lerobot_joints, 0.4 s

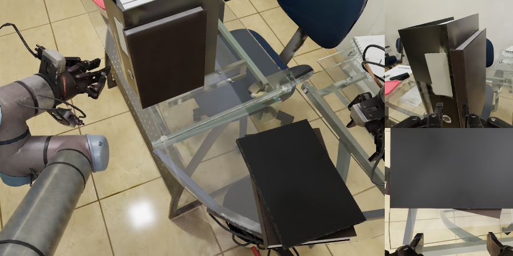R joints 46 -93 116 -113 -89 -309, 408 -510 173, 0 0 -100, 100 -8 0, 87. L joints 69 -48 81 -183 -121 -153, 802 -4 242, 51 -74 -44, -85 -50 -16, 29. Camera 204 -3 871, 48 -19 -86, -38 -92 -1
{"right_j1.pos": 46.3, "right_j2.pos": -93.4, "right_j3.pos": 116.0, "right_j4.pos": -112.5, "right_j5.pos": -89.3, "right_j6.pos": -308.6, "right_grip.pos": 99, "left_j1.pos": 69.1, "left_j2.pos": -48.1, "left_j3.pos": 81.2, "left_j4.pos": -183.2, "left_j5.pos": -121.1, "left_j6.pos": -153.1, "left_grip.pos": 33}

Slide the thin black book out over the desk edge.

{"right_j1.pos": 46.3, "right_j2.pos": -93.4, "right_j3.pos": 116.0, "right_j4.pos": -112.5, "right_j5.pos": -89.3, "right_j6.pos": -308.6, "right_grip.pos": 100, "left_j1.pos": 72.6, "left_j2.pos": -59.0, "left_j3.pos": 95.2, "left_j4.pos": -192.0, "left_j5.pos": -122.9, "left_j6.pos": -137.9, "left_grip.pos": 58}
